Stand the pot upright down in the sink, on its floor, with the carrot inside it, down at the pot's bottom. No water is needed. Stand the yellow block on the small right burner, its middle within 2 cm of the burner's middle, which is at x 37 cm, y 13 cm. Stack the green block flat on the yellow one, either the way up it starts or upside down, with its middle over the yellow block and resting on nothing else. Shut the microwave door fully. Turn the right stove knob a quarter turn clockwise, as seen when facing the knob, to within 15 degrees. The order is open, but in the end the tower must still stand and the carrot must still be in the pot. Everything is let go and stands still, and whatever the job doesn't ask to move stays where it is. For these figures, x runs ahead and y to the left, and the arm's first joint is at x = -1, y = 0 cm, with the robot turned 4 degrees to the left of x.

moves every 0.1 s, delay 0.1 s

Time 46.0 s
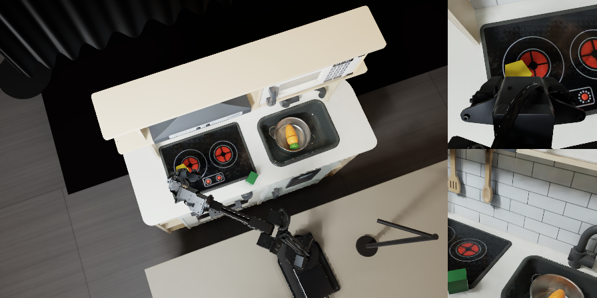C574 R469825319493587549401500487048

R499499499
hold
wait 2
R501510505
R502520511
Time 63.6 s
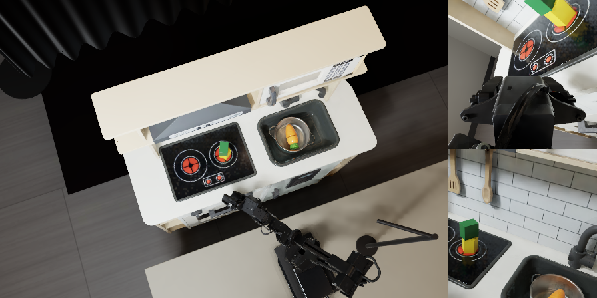C574 R502826302422528556451417472044

R513526482495507511490
R513530485495508506493
R515533491498511499491
R515533494502512493495
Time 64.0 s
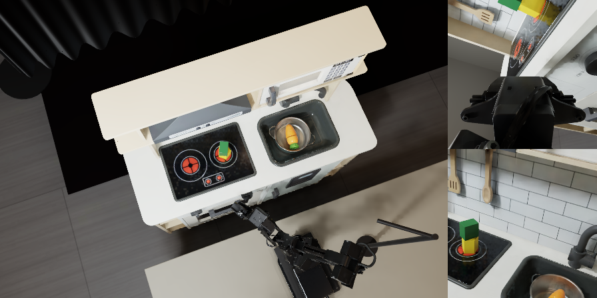C574 R509835297427517566464408484032

R512531496505510488500
R510527497508509485500
R508522499510508485500
R504519499511506485500
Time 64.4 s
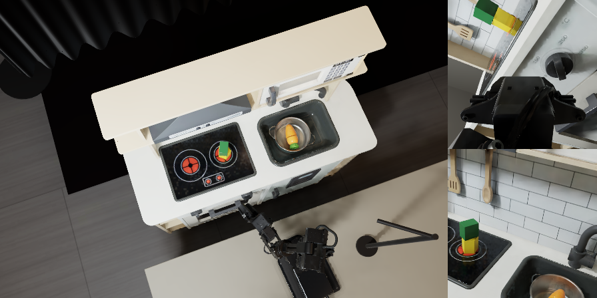C574 R515845298443519580451414485029

R504519501511506485500
R507520501511507484500
R505518504508507487500
R503515506505506490500
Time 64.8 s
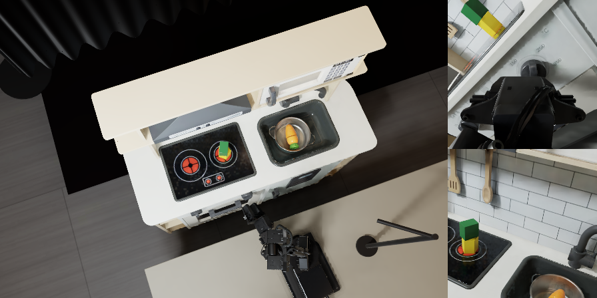C574 R520853299457517589430431480029

R504511507504507493500
R503508506503506495500
R500505507502503498500
R498502508
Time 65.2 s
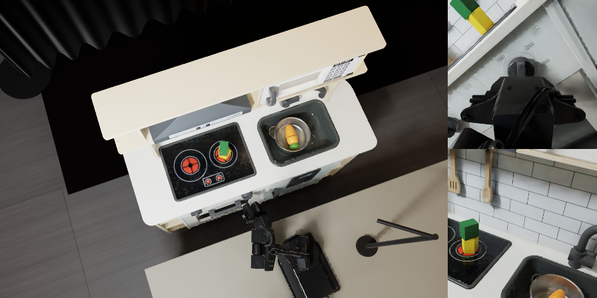C574 R521856301464516592425436481029

R498501509501503501500
R497500508501503501500
R497500508
R498500506
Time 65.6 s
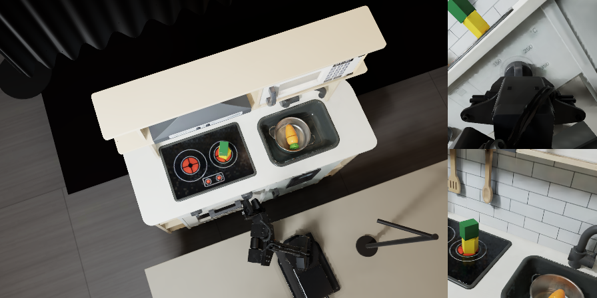C574 R520856305466515593425436483029

R499500504
R498500502
R497499501
R497500500
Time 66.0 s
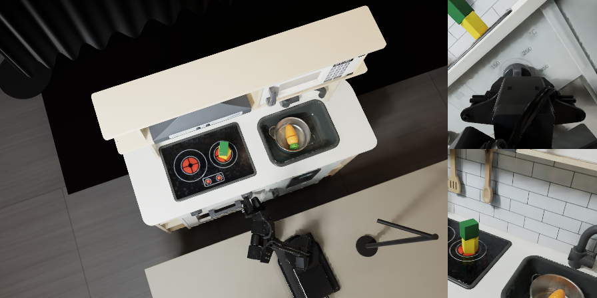C574 R520856305467515593425436483029

R498500500
hold
hold
R499500500500501500471
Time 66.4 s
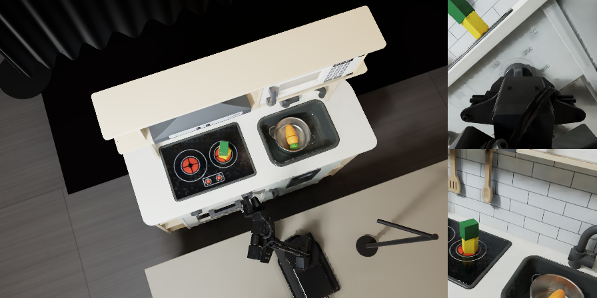C574 R520856306467515593425436483029

R499500500500501500471
R499500499499500500485
R501501500499501500490
R501501500499500500490
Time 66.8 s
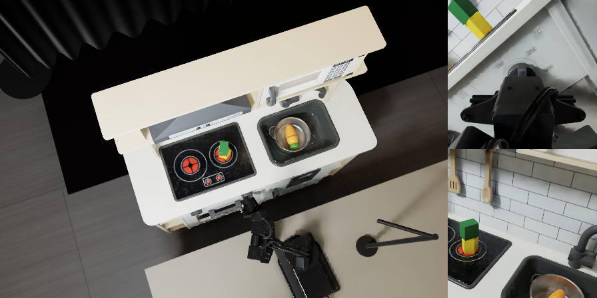C574 R519855306466513593426436481011

R501501500500501500490
R501501500493503518490
R501500500487505537490
R501500500484507547490
R500500500483507550490
R501501500482507551490
